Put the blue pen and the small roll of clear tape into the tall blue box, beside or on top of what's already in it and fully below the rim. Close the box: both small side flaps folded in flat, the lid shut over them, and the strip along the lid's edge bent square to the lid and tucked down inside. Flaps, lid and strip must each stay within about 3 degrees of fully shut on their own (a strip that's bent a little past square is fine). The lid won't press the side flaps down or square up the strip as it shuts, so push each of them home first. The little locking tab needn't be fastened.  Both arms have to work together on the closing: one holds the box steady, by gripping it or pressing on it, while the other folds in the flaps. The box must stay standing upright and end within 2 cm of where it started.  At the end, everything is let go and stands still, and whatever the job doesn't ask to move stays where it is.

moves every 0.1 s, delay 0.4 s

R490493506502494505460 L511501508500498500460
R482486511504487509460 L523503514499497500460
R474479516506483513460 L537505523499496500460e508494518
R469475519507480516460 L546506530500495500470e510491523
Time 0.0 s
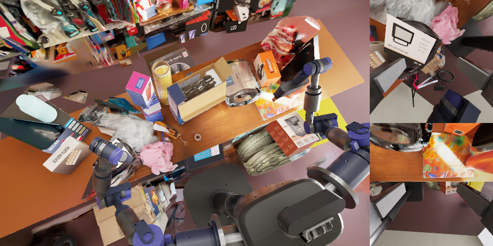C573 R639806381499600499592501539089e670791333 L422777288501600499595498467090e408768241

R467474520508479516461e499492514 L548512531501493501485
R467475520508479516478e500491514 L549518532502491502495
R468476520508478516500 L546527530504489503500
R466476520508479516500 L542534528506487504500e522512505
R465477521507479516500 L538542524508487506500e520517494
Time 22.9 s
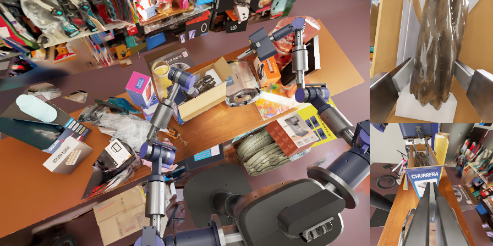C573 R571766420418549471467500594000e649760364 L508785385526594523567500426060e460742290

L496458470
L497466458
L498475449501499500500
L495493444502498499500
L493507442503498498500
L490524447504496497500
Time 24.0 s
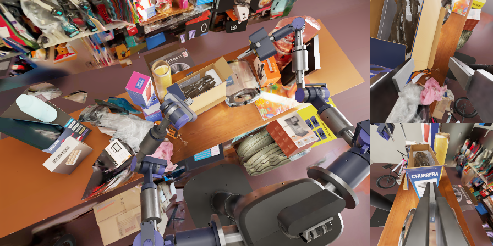C573 R571766420418549471467500594000e649760364 L503770346528591531571502429060e446762274

L484561500512487492500
L485561505513486491500
L486558511514486491500
L488556515514486491500
L493544515510489493500e533512459
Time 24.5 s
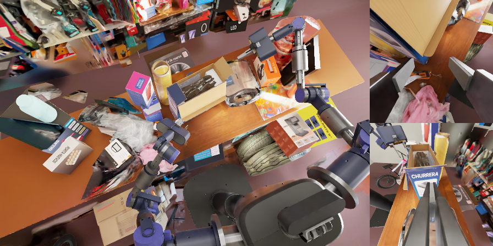C573 R571766420418549471467500594000e649760364 L496795338531579553583505444060e437788239

L497532513507493495500
L500522515505495497500
L501519515503497498500
L504515517
L505514518
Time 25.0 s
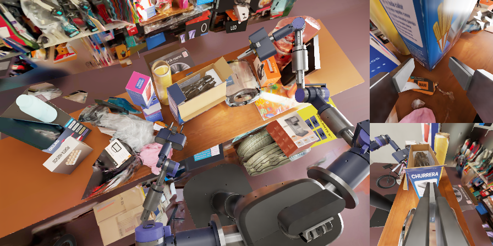C573 R571766420418549471467500594000e649760364 L489825346525557578595502468060e449800202

L505511518500500500495
L504509517500500500495
L503504510500500500493
L501500503500500500493
L500500500500500500493
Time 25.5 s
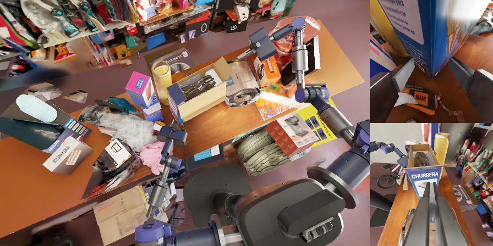C573 R571766420418549471467500594000e649760364 L490835355524553581596500472058e455801204

L500500500500500500493
L500500500500500500493
L500500500500500500493
L500500500500500500493
L500500500500500500495
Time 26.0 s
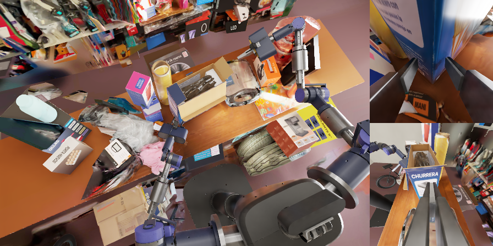C573 R571766420418549471467500594000e649760364 L490837358523553581596500472045e456801208

R489504493 L500500500500500500495
R478508485 L500500500500500500507
R469503479
R464497477
R465488478
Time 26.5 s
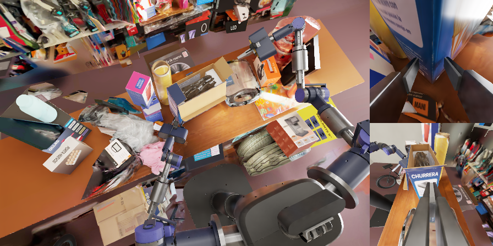C573 R570766419418549471467500594000e648761364 L490837358523553581596500472043e456801208

R467481481
R467488481
R467497480
R472508483
R476517486
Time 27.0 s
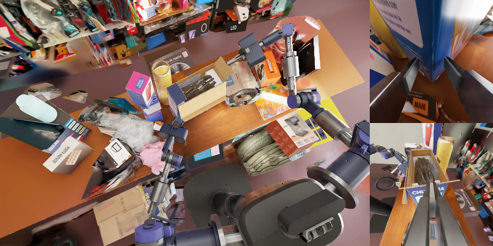C573 R554763409418549471467499594000e639764358 L490837358523553581596500472043e456801208

R486522492
R494523496
R498516498
R500510499
R500505500
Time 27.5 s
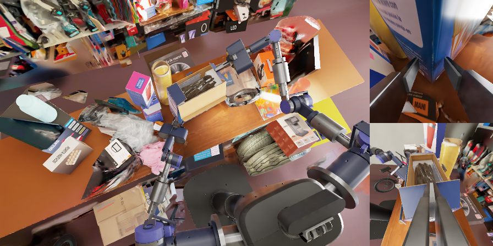C573 R539766401418549471466500594000e631766352 L490837358523553581596500472043e456801208

hold
hold
hold
R495491497
R490481494
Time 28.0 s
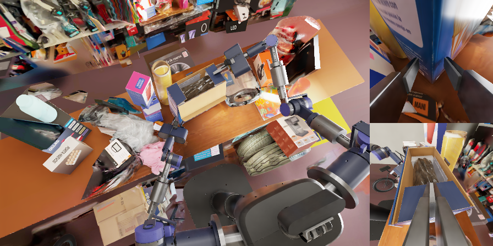C573 R538772400418549471467500594000e631769350 L490837358523553581596500472043e456801208

R474482484
R459488476
R452493472
R451495471
R450495471
R450496471
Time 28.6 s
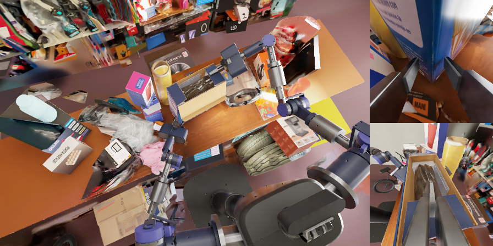C573 R530767395418549471467500594000e626767348 L490837358523553581596500472043e456801208

R454497472
R458498475
R470507482
R481515488
R490517494
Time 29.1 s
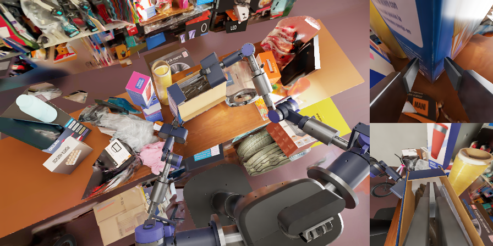C573 R504765380418549471467500594000e613764340 L490837358523553581596500472043e456801208

R496517498
R498513498
R499509499
R500505500
hold
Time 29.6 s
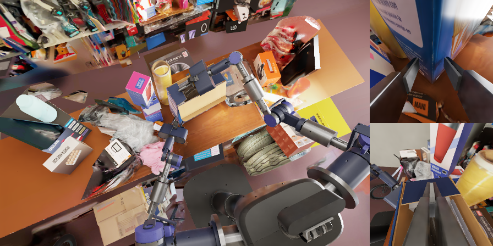C573 R492770374418549471467500594000e608763335 L490837358523553581596500472043e456801208

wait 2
R505490503500500500540
R511479505500500500540
R530480506500499500540
R547484508500497500540
R555491508500496500538
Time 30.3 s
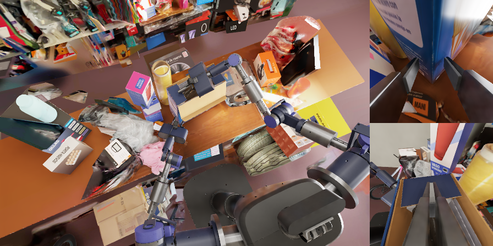C573 R492772373418549471466500594008e609765334 L490837358523553581596500472043e456801208

R558495507500496500518
R559496507500497500500
R559496506500497500500
R560497506500496500500
R560496507500496500500
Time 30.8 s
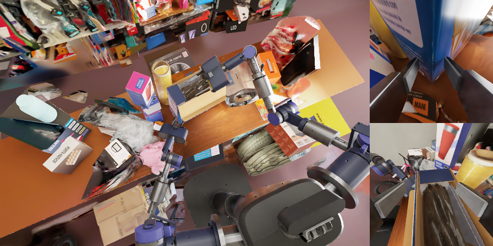C573 R513764376420549467462500592088e616768338 L490837358523553581596500472043e456801208

R559497507500496500500
R559499507500496500500
R556511508
R553522508500498500500
R542538507
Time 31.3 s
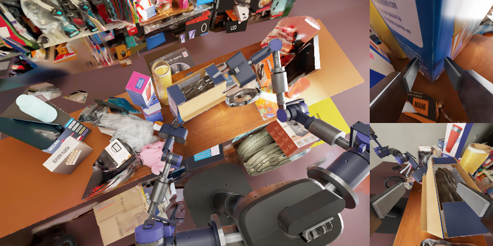C573 R545762379422549461455500589090e630773344 L490837358523553581596500472043e456801208

R531549508
R518556503
R508559499
R497555495
R489550492
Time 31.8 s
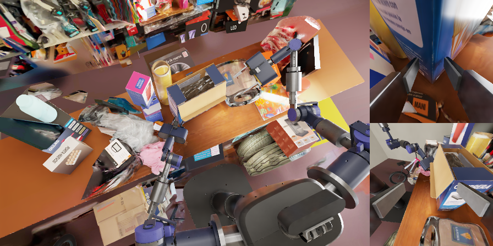C573 R572774383424549458451499587090e646780345 L490837358523553581596500472043e456801208

R489537492
R492525494
R496511497
R499501500
R500500500
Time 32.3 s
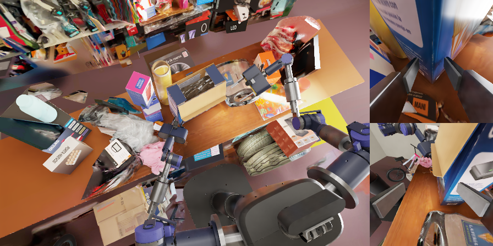C573 R572802382424549458451499587090e653787336 L490837358523553581596500472043e456801208

hold
R489500494
R479500489
R475499484
R474498481
R491489475
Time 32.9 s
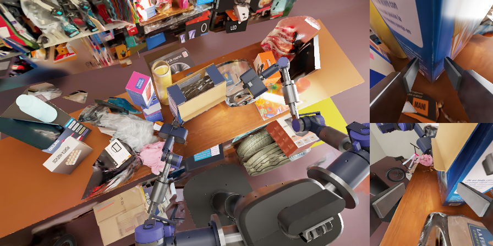C573 R571807381424549458452500587090e653789334 L490837358523553581596500472043e456801208

R509480471
R515469470
R516460470
R515452473
R513446476
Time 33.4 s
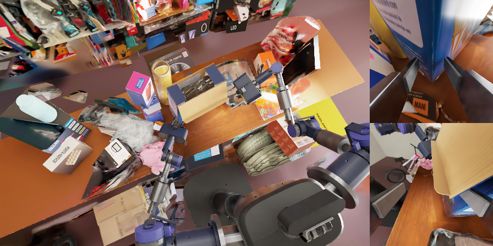C573 R561803371424549458451500587090e648791327 L490837358523553581596500472043e456801208

R506443489
R499440501
R490442515
R484447527
R483458530
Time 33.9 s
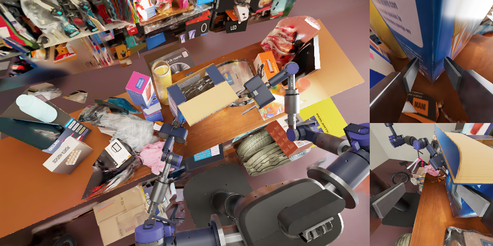C573 R569782357424549458452501588090e647793322 L490837358523553581596500472043e456801208

R482468530
R486471521
R491470511
R492471505
R492471501
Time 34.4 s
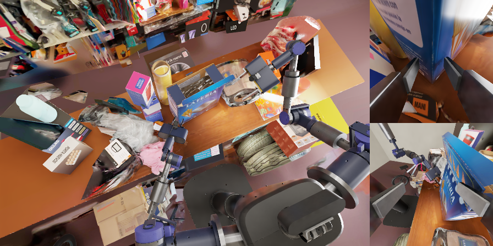C573 R563752367424549457451500587090e632776342 L490837358523553581596500472042e456801208

R486480504
R480490509
R486505507
R493517502
R497516500
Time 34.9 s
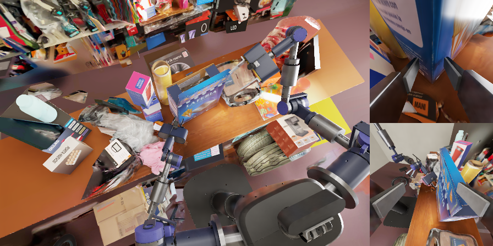C573 R558738372424549458451500587090e627765350 L490837358523553581596500472042e456801208

R500510500
R500504500
hold
hold
hold
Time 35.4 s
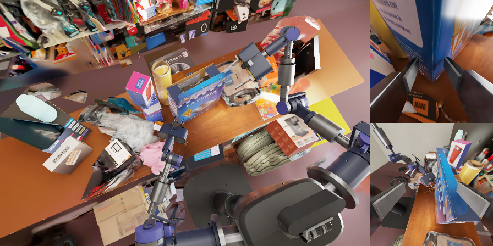C573 R552741374423549458451499587090e626764350 L490837358523553581596500472042e456801208

R503492498500500499460
R506483495500500499460
R507498494500500500460
R508514494500500500460
R504524500500500500460
R499527507500500500478
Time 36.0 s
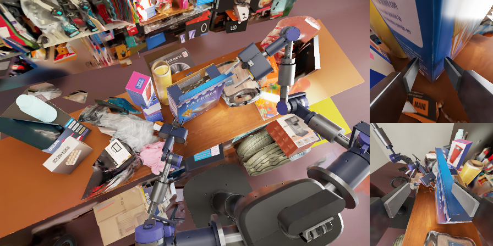C573 R553741374424549457451500587072e626765350 L490837358523553581596500472042e456801208

R492521517
R487514526499501499500
R480506535499503499500
R474500541500504499500
R470506541500506500500
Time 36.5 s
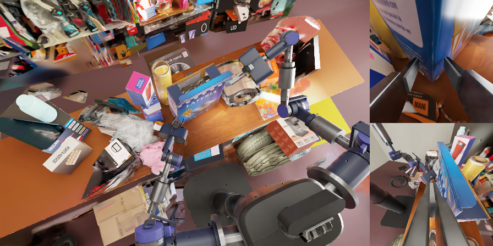C573 R554748374424549457451499587000e628768348 L490837358523553581596500472042e456801208

R468515539500508500500
R469524529500507500500
R471528521500505500500
R479528512500503500500
R485527504
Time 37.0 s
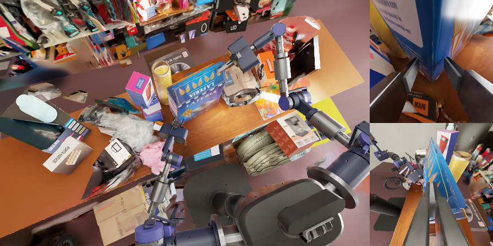C573 R541753394421549463458501591000e627760355 L490837358523553581596500472042e456801208

R490525500
R493523497
R496516498
R499510499
R500504500
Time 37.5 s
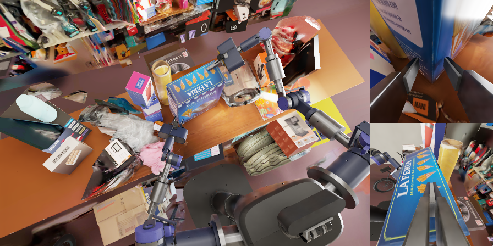C573 R529766403419549469464500593000e626760354 L490837358523553581596500472042e456801208

R500502500
R500503500
R500502500
hold
R500502500
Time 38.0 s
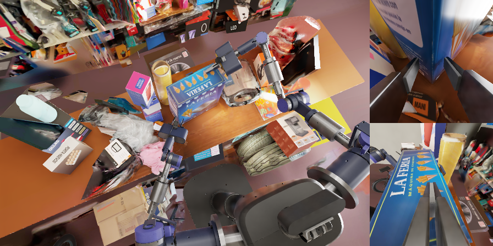C573 R527771402418549469464500593000e626762353 L490837358523553581596500472042e456801208

R500502500
R500502500
R503491500500501499540 L499499498500500500527
R506479501500501499540 L499498497500500500527
R521474504500500500540 L497495491500500500511
R536473507500500500523 L496492486
R532481506500500500509 L493487477
R522487504 L491482470
R510494502 L493486475
R502499501 L495491482
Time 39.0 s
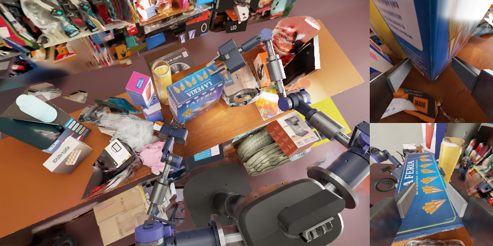C573 R533764402419550469464500593055e627761354 L490834356524552582596500472069e456801205

L497496491
L499500497
hold
hold
hold
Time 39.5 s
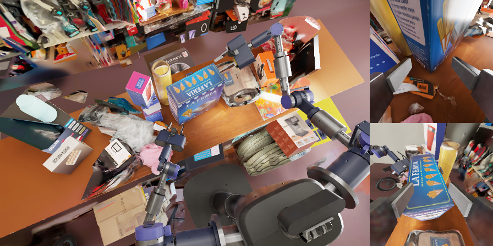C573 R541760404419550469465500593060e630761357 L488827345524552582596500472069e452801196

hold
hold
hold
hold
hold
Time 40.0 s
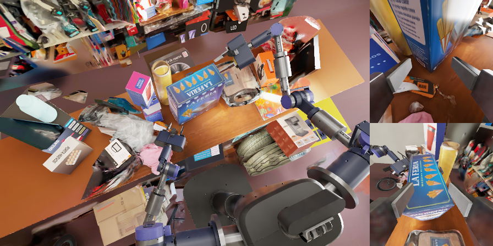C573 R541760404419550469465500593060e630761357 L487827345524552582596500472069e452800195

hold
hold
hold
hold
hold
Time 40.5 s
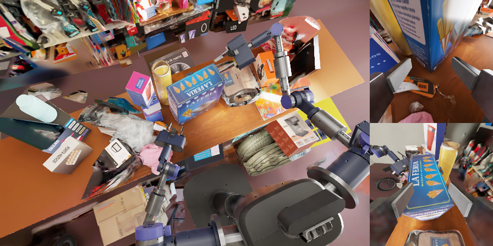C573 R541760404419550469465500593060e630761357 L487827344524552582596500472069e452800195

hold
hold
hold
hold
hold
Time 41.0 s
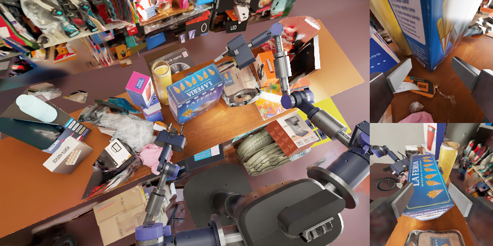C573 R541760404419550469465500593060e630761357 L487827344524552582596500472069e452800195

done
